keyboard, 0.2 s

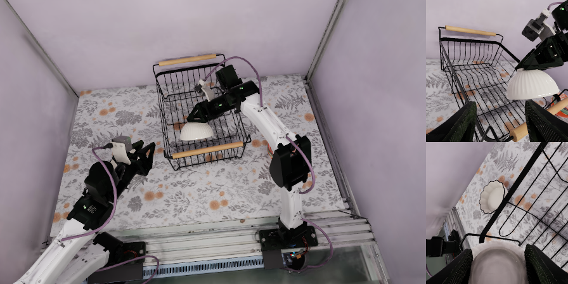R -78 748 513, -83 56 -5, 40 66 64, 44. L -219 706 382, 40 17 90, 88 -33 -33, 45. Camera 1000, -1 87 49, 100 2 0

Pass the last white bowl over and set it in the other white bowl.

R> a18 r3 s10 k17 e4 x44 L> a1 r1
